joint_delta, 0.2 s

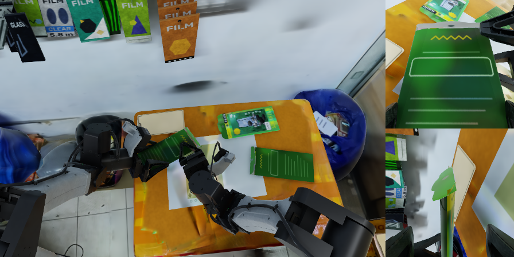R joints 57 109 40 45 30 97, 317 18 84, 85 38 -35, -28 -24 -93, 64. L joints -13 98 36 18 49 12, 318 103 75, 28 -85 -45, -81 -46 36, 90. Camera 47 5 843, 41 0 -91, -1 -100 0

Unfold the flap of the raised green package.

R497503502502503498499 L499500500502499505498
